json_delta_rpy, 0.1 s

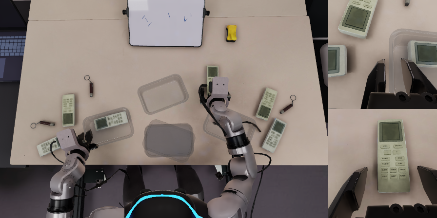R 397 -184 25, 73 -5 -68, -7 -100 0, 69. L 243 280 35, 71 6 -70, 25 -95 18, 23. Camera 153 -13 846, 21 1 -98, -2 -100 -2

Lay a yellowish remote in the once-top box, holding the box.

{"right": {"grip": 0.34}, "left": {"position": {"x": 0.0, "y": -0.3, "z": -0.4}, "grip": 0.00}}
